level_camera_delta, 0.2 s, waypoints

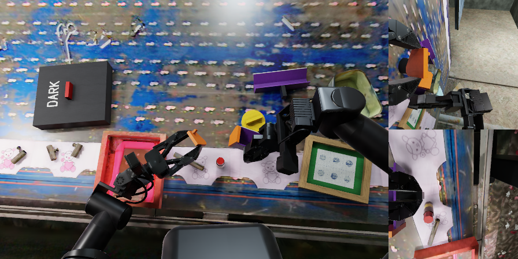R 103 902 176, -45 86 -22, -89 -41 22, 14. L -68 854 222, 84 2 54, 54 -12 -84, 54. Camera 1015, -8 95 29, 100 8 0

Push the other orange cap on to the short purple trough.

R483476515497525525486 L507493505501500499459
